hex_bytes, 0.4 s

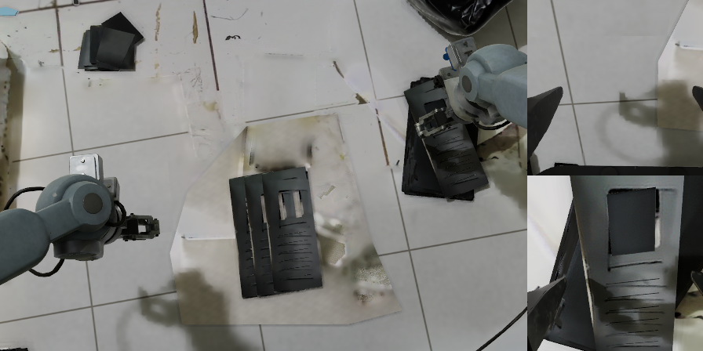R 346 1292 369, 0 100 0, 95 0 30, 100. L -239 1180 147, 0 100 0, 99 0 12, 101. Camera 1331, 0 98 21, 100 0 0

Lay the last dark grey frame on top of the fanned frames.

81D85181780C8007F100B800800800800800800013
